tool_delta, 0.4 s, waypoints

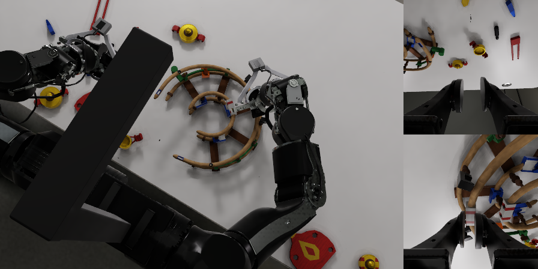R 131 1114 326, -21 93 29, -94 -11 -32, 14. L -204 993 396, 33 82 47, -82 0 57, 26. Camera 1193, 0 98 21, 100 0 0

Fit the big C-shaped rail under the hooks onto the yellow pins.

R500483502500500500486 L500500500500500500501
